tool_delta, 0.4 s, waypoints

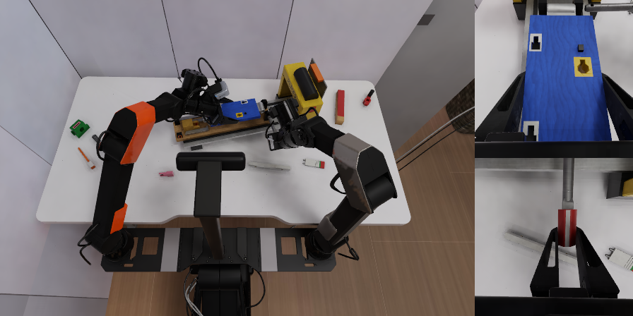R 151 797 475, -12 89 44, 97 0 26, 18. L 4 790 583, 83 52 19, 24 -2 -97, 76. Camera 896, 2 89 46, 100 -2 0

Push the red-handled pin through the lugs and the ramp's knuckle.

R500500500500500500482 L497501505500499499485
